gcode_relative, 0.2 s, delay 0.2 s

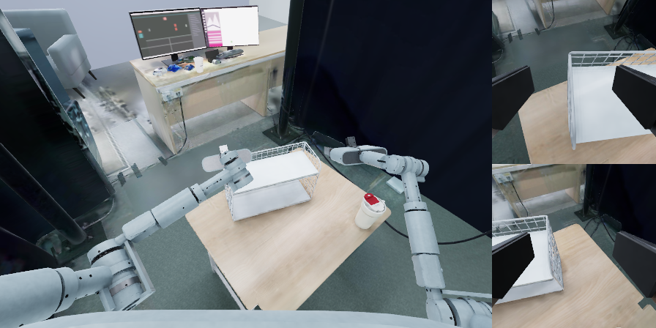R 725 -368 332, 83 12 -55, 14 -99 0, 88. L 673 75 304, 68 11 -73, 24 -97 8, 88. Base. Camera 24 0 946, 71 0 -71, 0 -100 1

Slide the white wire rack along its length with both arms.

T1 G91 G1 X28.0 Y29.1 Z-8.3 A0.2 B-1.9 C3.3 S87.8
T2 G91 G1 X0.0 Y0.0 Z0.0 A0.0 B0.0 C0.0 S87.6
